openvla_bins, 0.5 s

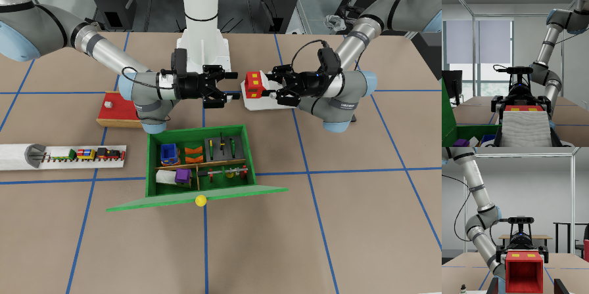R 48 -179 564, 100 -3 6, 5 91 -41, 74. L 124 -182 569, -100 3 -6, -5 -91 41, 57. Camera 707, 5 -42 -91

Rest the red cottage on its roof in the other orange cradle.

138 128 129 128 128 128 214 128 128 128 128 128 128 50
